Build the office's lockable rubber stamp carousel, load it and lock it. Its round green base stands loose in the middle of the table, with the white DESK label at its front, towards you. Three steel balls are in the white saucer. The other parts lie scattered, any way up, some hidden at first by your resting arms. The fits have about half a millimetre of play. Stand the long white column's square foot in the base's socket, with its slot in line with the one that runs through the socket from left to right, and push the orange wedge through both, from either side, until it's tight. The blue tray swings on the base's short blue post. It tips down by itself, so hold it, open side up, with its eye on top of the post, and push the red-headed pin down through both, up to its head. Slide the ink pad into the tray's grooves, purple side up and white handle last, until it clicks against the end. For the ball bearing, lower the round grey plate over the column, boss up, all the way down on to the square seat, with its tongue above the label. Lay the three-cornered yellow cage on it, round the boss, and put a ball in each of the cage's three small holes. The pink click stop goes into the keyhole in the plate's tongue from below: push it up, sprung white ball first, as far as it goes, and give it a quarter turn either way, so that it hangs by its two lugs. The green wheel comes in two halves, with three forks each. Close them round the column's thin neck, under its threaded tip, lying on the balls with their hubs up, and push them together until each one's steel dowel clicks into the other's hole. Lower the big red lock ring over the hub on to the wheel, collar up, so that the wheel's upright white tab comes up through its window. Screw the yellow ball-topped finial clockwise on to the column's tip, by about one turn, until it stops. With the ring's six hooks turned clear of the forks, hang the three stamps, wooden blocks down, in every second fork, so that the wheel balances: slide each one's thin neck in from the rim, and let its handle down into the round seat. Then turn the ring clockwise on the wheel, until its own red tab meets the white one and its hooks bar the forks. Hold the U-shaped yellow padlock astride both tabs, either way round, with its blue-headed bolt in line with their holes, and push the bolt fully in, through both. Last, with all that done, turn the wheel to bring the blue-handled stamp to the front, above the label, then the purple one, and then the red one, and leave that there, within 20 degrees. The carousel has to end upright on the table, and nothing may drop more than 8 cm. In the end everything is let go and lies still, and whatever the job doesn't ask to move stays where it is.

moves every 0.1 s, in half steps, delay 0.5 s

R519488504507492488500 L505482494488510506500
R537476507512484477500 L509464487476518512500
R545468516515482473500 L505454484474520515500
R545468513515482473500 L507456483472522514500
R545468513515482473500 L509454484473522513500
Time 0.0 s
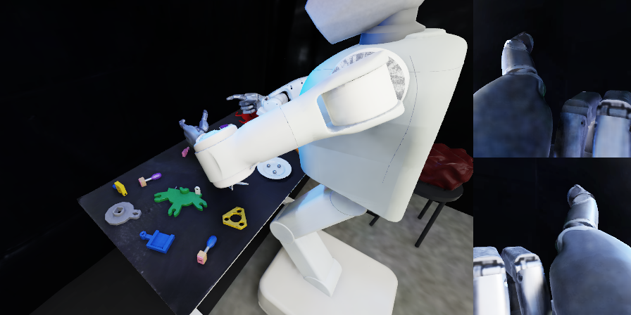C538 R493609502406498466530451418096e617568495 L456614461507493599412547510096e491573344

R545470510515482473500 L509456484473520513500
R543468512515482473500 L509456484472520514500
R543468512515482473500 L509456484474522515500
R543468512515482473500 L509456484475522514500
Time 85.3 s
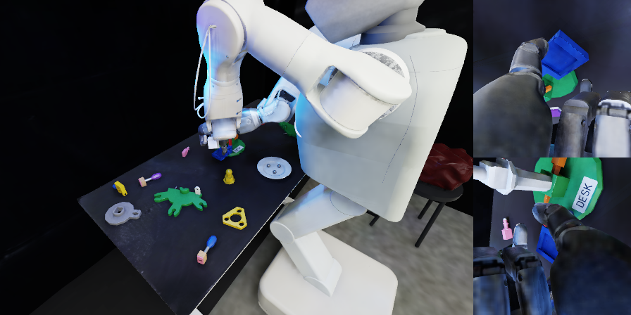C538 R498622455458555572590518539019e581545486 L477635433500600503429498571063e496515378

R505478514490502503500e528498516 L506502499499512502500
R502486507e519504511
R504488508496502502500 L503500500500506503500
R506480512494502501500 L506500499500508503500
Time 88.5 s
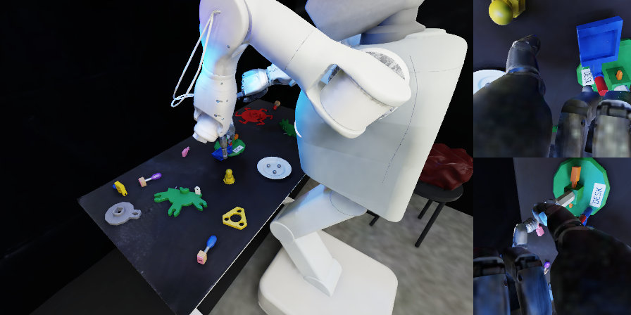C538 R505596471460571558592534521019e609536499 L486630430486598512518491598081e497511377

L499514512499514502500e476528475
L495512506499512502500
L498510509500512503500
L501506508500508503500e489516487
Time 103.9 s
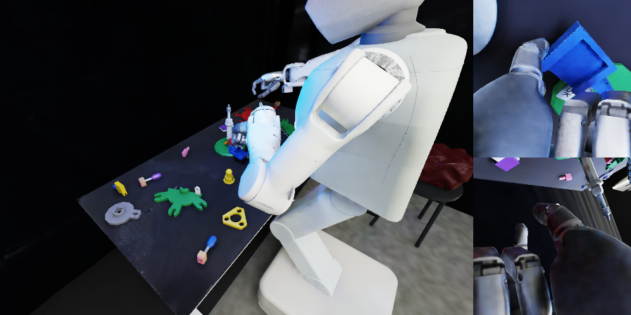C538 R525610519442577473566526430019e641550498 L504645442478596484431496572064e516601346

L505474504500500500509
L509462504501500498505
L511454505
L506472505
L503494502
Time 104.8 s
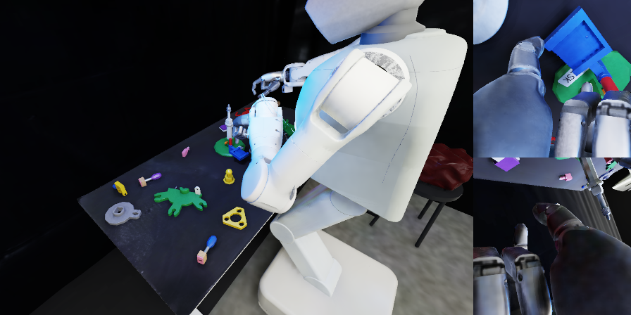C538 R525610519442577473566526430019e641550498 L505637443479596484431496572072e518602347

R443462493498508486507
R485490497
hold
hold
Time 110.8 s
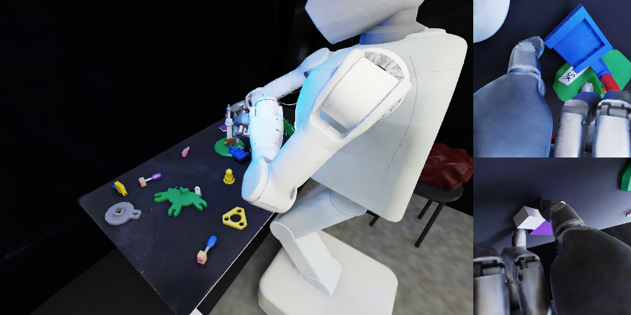C538 R491652517467592480552501415024e587567485 L506636443479596484431496572072e518602347

hold
hold
hold
R500488500 L504494501504504495500
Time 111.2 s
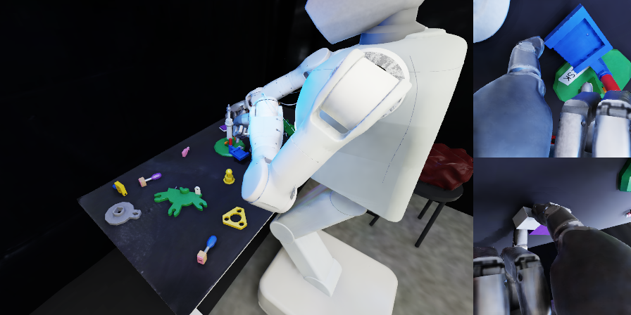C538 R491652517467592480553501415017e587566485 L506636443479596484431496572072e518602347

R501476498 L510490500505508489500
R502470501 L512488501507508488500
R502472501 L512488501507508488500e468480486
R500478500 L508490499505506489500e467478488
R506484492 L502490497505504494500
R513486482 L508492499503504492500
R516486482498500499490 L508492499503506492500
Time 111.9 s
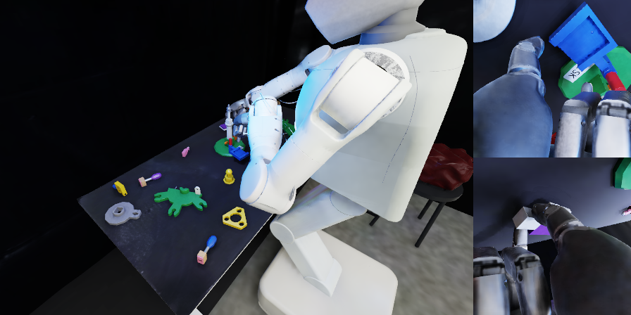C538 R491650516467592480553500415017e589564487 L507635443483598487433498574072e517601346

R515486483 L508492499503506492500
R516488482 L508492499504504491500
R516488482 L508490499504504491500e484486488
R515486483500498500490 L510492497503506492500e481484489
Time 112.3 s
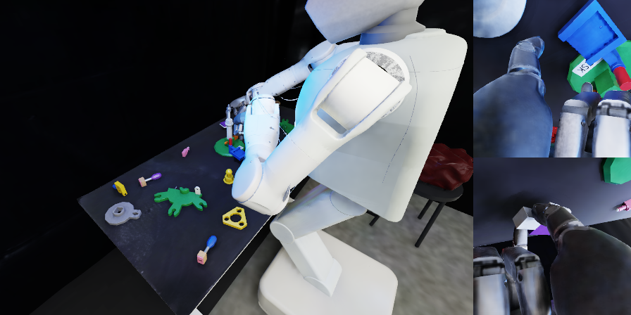C538 R492645515467592480553500415017e591560490 L509633443490599492436500577072e512598343

R510490490 L504494498502504497500
R508492489 L507494498504504495496
R511492481 L508492496503504492500
R515492479 L508492496503504492500
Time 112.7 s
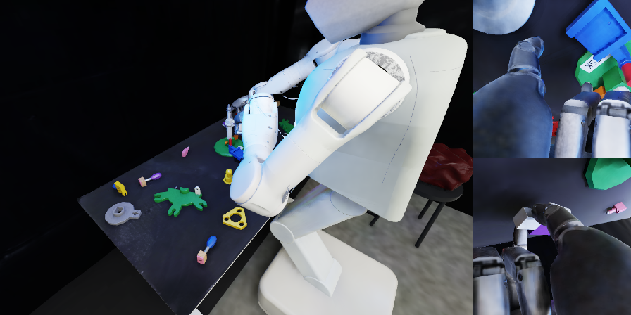C538 R496643510468592479553499415017e596556493 L511631443496600495439502579072e511597341

R517492480 L511492495503504492500
R516490482 L511492495503504492500
R514490481500498500490 L509492494503506492500
R514490481 L509492494504506491500
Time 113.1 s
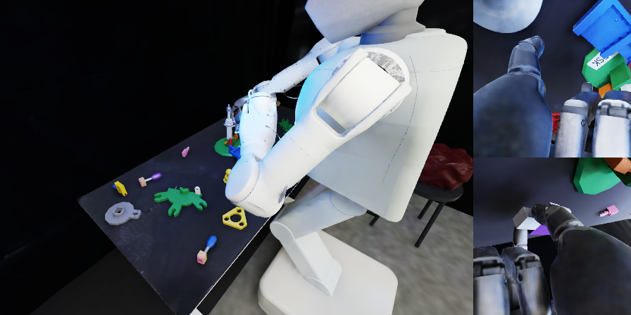C538 R498641507468592479554499416017e599554495 L512630442500600497442502581072e509595339

R513492482 L508492496503504492500
R513494482 L509492494500504493495
R513494479 L510492493502504491495
R514492478499498502490 L510490493503504492500e483482485
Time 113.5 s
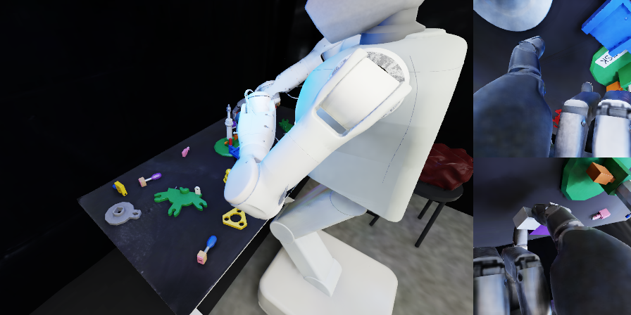C538 R502640502468592479554499416017e602551496 L514628441505600499445504583071e508594337

R515492479 L510490493503504492500e481480486
R515494479e503482502 L509490492503504492500
R514494478e500480503 L512492491502506491500
R512492477500498503490 L512492491502506491500
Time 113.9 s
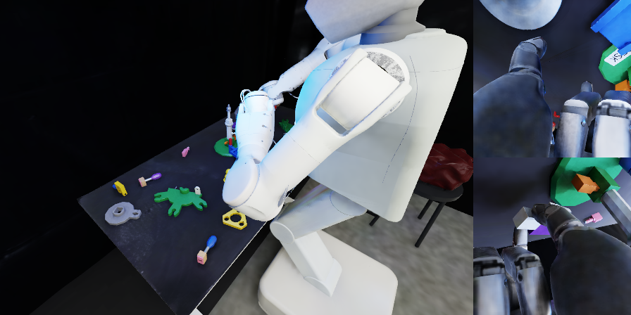C538 R505638498469592478555499416017e605549497 L516626440511599501448505585067e507593335

R513494482 L508490493503504492500
R511496481500498503490 L509492492503502492495e484480488
R511498478 L512492491502504491495e482478487
R512500477500496503490e497486500 L508490489500504493495
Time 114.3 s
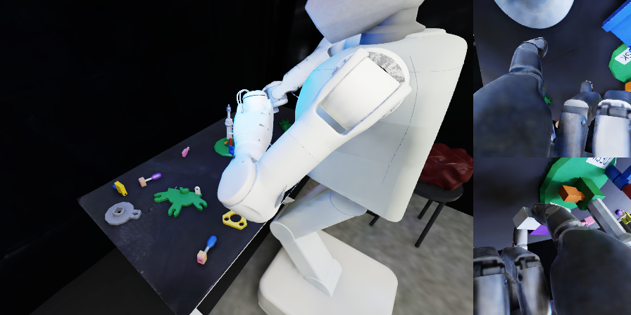C538 R508637493468592478555499417017e607547498 L519624438517599502451507587065e505590332

R512500477e494484501 L511490488502504491500
R512498474500498503490 L511490488502504491500
R512500474500498503490 L510490490502504491500
R512500477502496504490 L510490490502504491500e487478488
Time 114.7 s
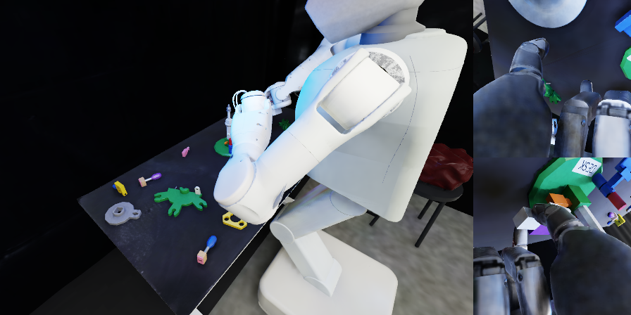C538 R511636488467592477557500418017e609545499 L521623437523597503454508589061e503588330

R510498480 L509492492503504492500e484476488
R507502480500498503490e485486497 L507492490502504494495
R505506476502496504490e476486495 L511492488500504493495
R506508472503496502490 L511490485500504490500
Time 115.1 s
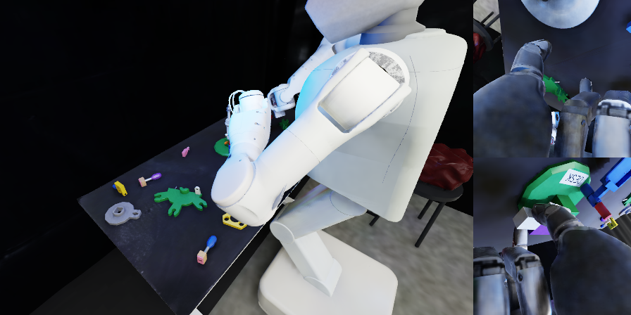C538 R514637483466591477558501419017e608544499 L523621434529596503458510590057e502585328

R507508473503496502490 L511490485500504490500
R506508475 L511492488502504491500
R506510475503496502490 L511492488502504491500e491480488
R506510472505496504490e476496492 L509490487502504491500e488478489
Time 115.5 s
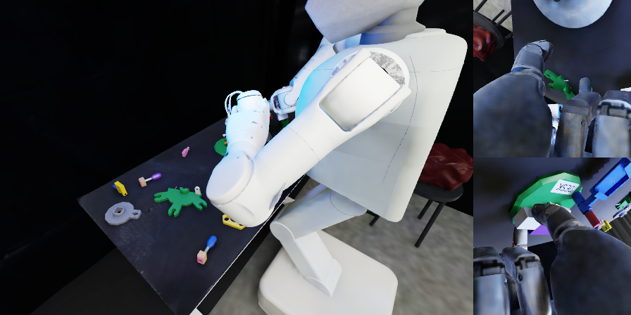C538 R516637479465591477560503420017e608542499 L525619432535594503461511591053e500582325

R505508476e476494492 L507490488500504493500
R503504475502498501490 L509492487500504493495
R506506475503496500490 L509492487499504492495
R505506474504496498490 L511492485499504492494
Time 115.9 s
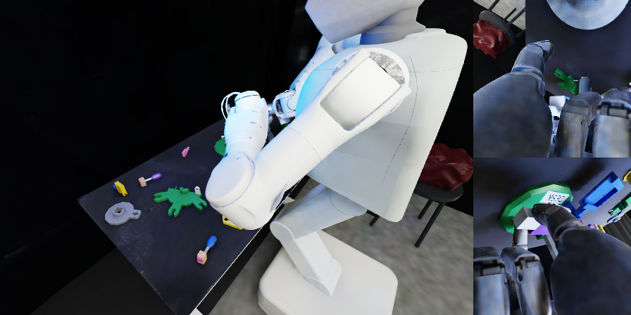C538 R517639473464591478562506422017e605542498 L527617429541591502465514593051e500581323

R505506474 L509490484500504490500
R506506472504498498490 L509490484500504490500
R506508472504496498490e448478477 L511492485499502492500
R503506472504496498490e441472469 L511492485499502492500
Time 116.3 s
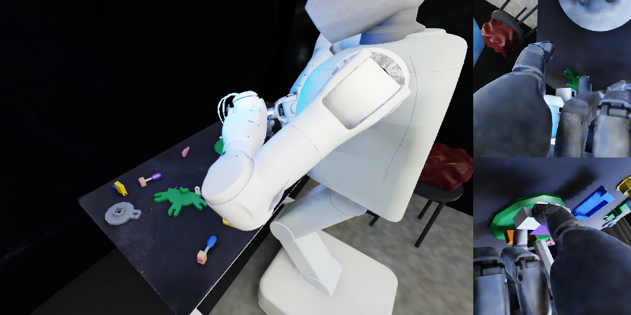C538 R519641468463591480564509423017e600542496 L529615427546589501468515594047e499577320

R503504475 L507492488500504493500
R502500487 L509490484500504490495
L511488478497504488495
L511490475497504488494e495476486
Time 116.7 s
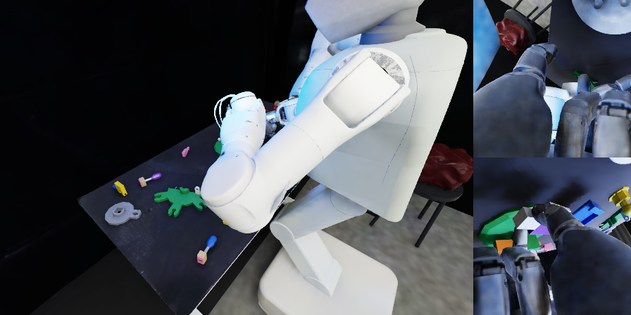C538 R520643462465592482565510425017e594541494 L531614424552585499472518594042e499576318

L512490477497504488500e495476486
L509488477497504488500
Re490494493 L506492485497502490500
Re489494492 L505494484495502489495
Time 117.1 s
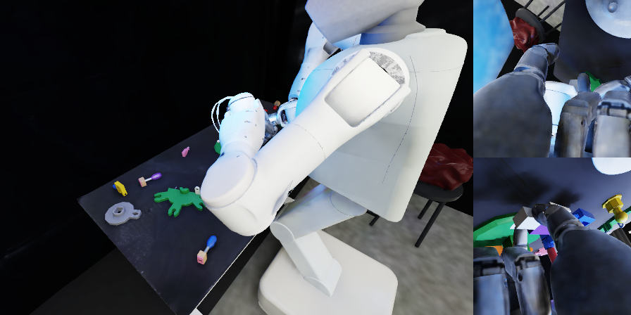C538 R521643459466593483566510426017e587537490 L533612420558582497476521595038e499574315

L507492478492502487495
L506490475491502486493
L507490473492502484495
L506494482495500489500
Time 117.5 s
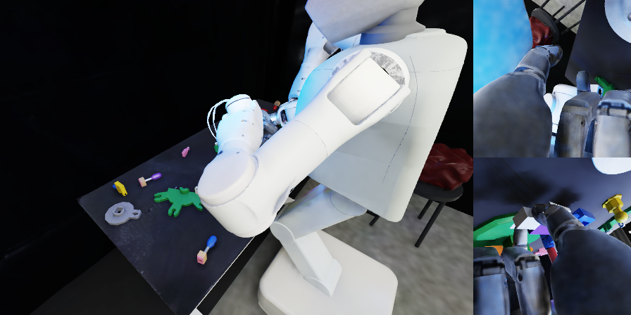C538 R521643459466593483566510426017e587537490 L536610416565576493481525595032e499570313

L499498482488498489490
L495498476479494485495
L494498481484494488496e494480495
L486506492483492493495e492482501
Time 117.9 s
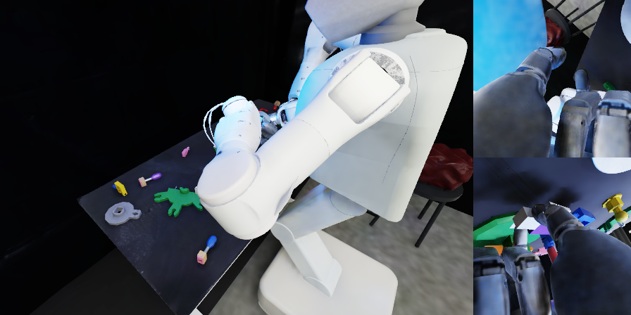C538 R521643459466592483566510426017e586537489 L537608411572569488485532594022e499568311

L477512501479488495495
Re490494493 L482510501482488497500
Re489494492 L482510504486488499500
L481514509486488502500
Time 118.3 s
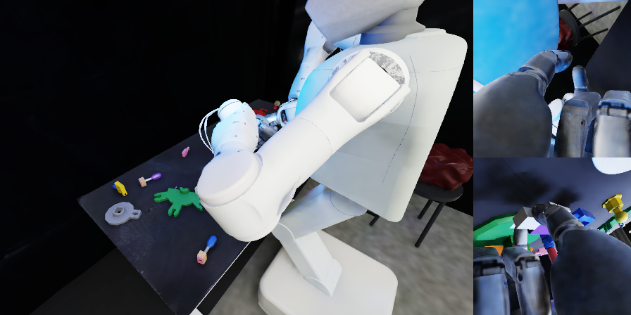C538 R521643459466593483566510426017e585536489 L537607407578560483486543589010e499566309

L482514511488490503500
L479514512489488502500
L488508506494492501500e491488506
L490508507495494504500e490486507
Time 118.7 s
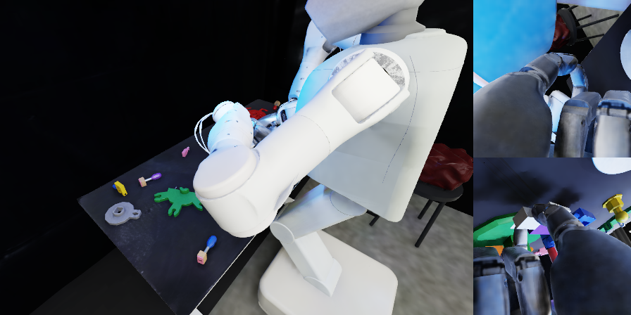C538 R521643459466593483566510426017e584536488 L533610406582555483480555581000e498565310

L481510513494490505500
L481512516492488504500
L482512514492490504500
L482512514494490505500
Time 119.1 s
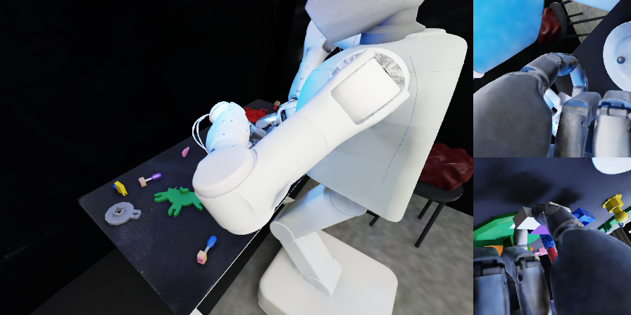C538 R521643459466593483566510426017e584536488 L529613408582555484473561574000e497566312

Re490494493 L482514514494488505500
Re489494492 L482514514492488507500e489490512
L481512516494490508500e488486513
L478512516495490506500
